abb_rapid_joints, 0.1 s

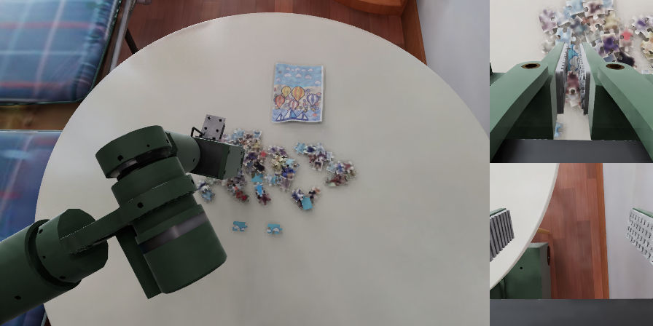R joints 123 -86 73 134 15 -146 -151, 321 -433 131, 32 1 -95, -2 -100 -2, 85. L joints -118 -116 145 -72 10 91 -51, 546 47 40, 44 -6 -90, -13 -99 0, 8. Camera 279 -48 604, 41 10 -91, 12 -99 -6
T_ROB_R: MoveAbsJ [123.0,-86.1,73.2,133.8,15.2,-145.6,-150.7], vmax, fine, tool0;
T_ROB_R: g_MoveTo 85.2;
T_ROB_L: MoveAbsJ [-117.9,-115.5,145.4,-71.6,10.5,91.3,-50.7], vmax, fine, tool0;
T_ROB_L: g_MoveTo 8.4;

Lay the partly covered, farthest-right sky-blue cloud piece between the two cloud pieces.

T_ROB_L: MoveAbsJ [-118.5,-114.9,146.1,-71.9,8.7,90.8,-48.5], vmax, fine, tool0;
T_ROB_L: g_MoveTo 5.8;
